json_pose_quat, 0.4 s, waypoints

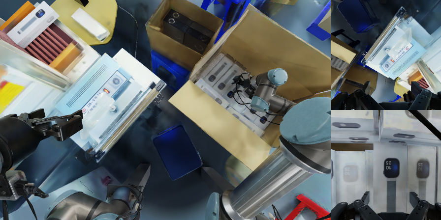R 635 -343 -183, 12 13 -98, 63 76 18, 88. L 374 330 415, 45 0 -89, -1 100 0, 88. Camera 343 73 780, 14 3 -99, 5 -100 -2
{"right": {"position": [0.635, -0.343, -0.183], "rotation": [0.032, 0.340, 0.936, 0.082], "gripper": 0.088}, "left": {"position": [0.374, 0.330, 0.415], "rotation": [0.230, -0.006, 0.973, 0.000], "gripper": 0.088}}

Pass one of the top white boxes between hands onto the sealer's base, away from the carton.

{"right": {"position": [0.637, -0.339, -0.195], "rotation": [0.042, 0.339, 0.934, 0.107]}}
